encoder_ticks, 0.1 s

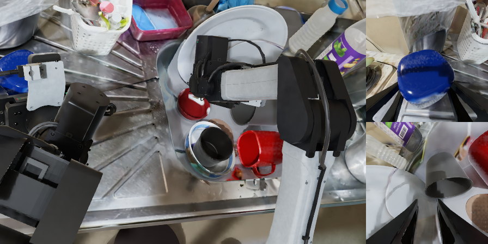R joints 0 137 76 8 59 96, 480 -377 -17, 31 -86 -41, -73 7 -68, 37. L joints -30 100 34 33 -38 -21, 395 126 66, 88 21 -42, 23 -97 -1, 78. Camera 2 203 695, 42 -45 -79, -21 -89 40
2043,3604,2908,2144,2719,3145,37,1711,3185,2439,2424,1611,1808,78

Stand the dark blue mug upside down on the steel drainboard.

1992,3648,2940,2241,2654,3058,36,1710,3191,2439,2430,1608,1805,43
